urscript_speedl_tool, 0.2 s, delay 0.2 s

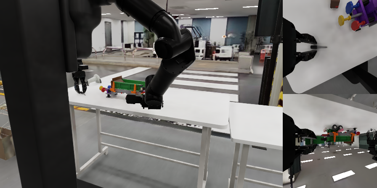R 56 296 1144, 2 -1 100, 3 -100 -1, 22. L -453 396 1473, 11 99 -12, -74 0 -67, 30. Camera 412, 0 27 96, 100 0 0

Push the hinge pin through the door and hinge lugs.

speedl(in_tool([0.000, 0.000, 0.000, 0.00, 0.00, 0.00]), a=5) # right
rq_move(255) # right
speedl(in_tool([0.000, -0.003, 0.001, -0.01, -0.03, -0.01]), a=5) # left
rq_move(255) # left
